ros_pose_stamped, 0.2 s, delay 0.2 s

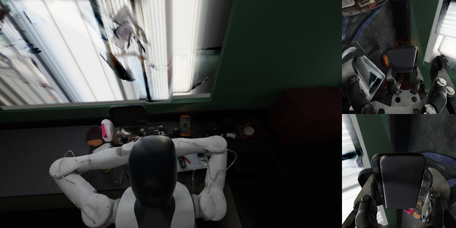R 520 -19 210, 86 2 -50, -50 -4 -86, 71. L 477 108 232, 83 -21 -51, 51 -10 86, 97. Camera -126 -67 1145, 65 -3 -76, -6 -100 -1
right_pose: {position: {x: 0.5197, y: -0.0187, z: 0.2101}, orientation: {x: -0.628, y: 0.598, z: -0.354, w: 0.349}}
right_gripper: {position: 0.0710}
left_pose: {position: {x: 0.4767, y: 0.1084, z: 0.2315}, orientation: {x: 0.678, y: 0.546, z: 0.298, w: 0.392}}
left_gripper: {position: 0.0967}

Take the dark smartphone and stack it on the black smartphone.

right_pose: {position: {x: 0.5214, y: -0.0175, z: 0.2137}, orientation: {x: -0.627, y: 0.595, z: -0.360, w: 0.350}}
right_gripper: {position: 0.0306}
left_pose: {position: {x: 0.5134, y: 0.0660, z: 0.2145}, orientation: {x: 0.629, y: 0.588, z: 0.295, w: 0.414}}
left_gripper: {position: 0.0969}
